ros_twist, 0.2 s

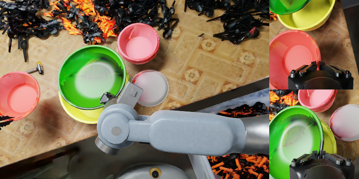R 480 153 180, 41 22 -88, -41 -82 -40, 6. L 398 518 187, 31 -21 -93, -95 -17 -28, 7. Camera 328 25 865, 25 7 -96, 1 -100 -7

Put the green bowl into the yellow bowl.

right_twist: {linear: {x: 0.002, y: -0.004, z: -0.092}, angular: {x: -0.05, y: -0.06, z: 0.67}}
right_gripper: {position: 0.000}
left_twist: {linear: {x: 0.000, y: 0.000, z: 0.000}, angular: {x: 0.00, y: 0.00, z: 0.00}}
left_gripper: {position: 0.000}
